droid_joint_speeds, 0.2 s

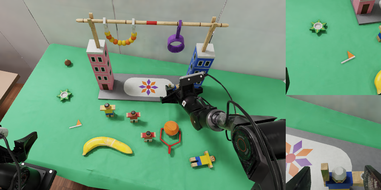R joints 22 114 -49 -9 -32 3, 442 -102 84, 76 42 -50, 48 -88 0, 53. L joints 1 1 -29 -2 69 -2, 99 302 240, 80 -1 -61, 2 -100 4, 100. Camera 10 -66 724, 49 11 -86, 21 -98 0

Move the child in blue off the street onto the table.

[0.00, 0.08, -0.07, 0.01, 0.00, 0.00, 0.47, 0.00, 0.00, 0.00, 0.00, 0.00, 0.00, 0.00]
